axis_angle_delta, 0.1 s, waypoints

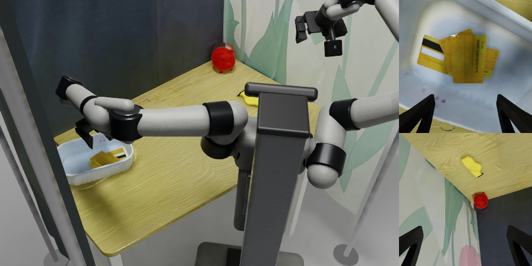R 309 -92 440, 47 17 -87, -34 94 1, 89. L 135 561 100, 0 0 -100, -84 54 0, 66. Base. Camera -797 80 1031, 73 11 -67, 15 -99 0

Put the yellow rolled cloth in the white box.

right position: -0.1 0.0 -0.1; rotation: 0.78 0.60 -0.17 0.3
left position: 0.2 0.1 0.7; rotation: 0.52 -0.85 -0.02 0.6; gripper: 6.6
base: 0.0 0.0 0.0
